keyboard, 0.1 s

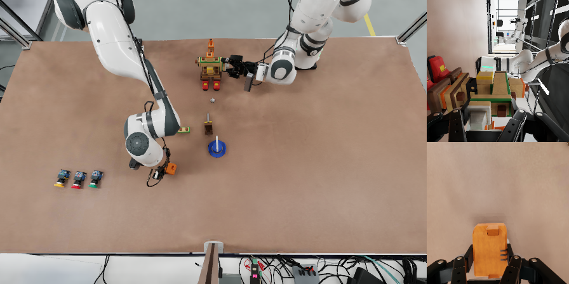R -242 885 189, -2 100 0, 24 0 97, 54. L 27 787 692, -97 0 25, -1 -100 -1, 63. Camera 928, -2 94 33, 100 2 0

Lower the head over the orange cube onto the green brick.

R> x41 L> x40
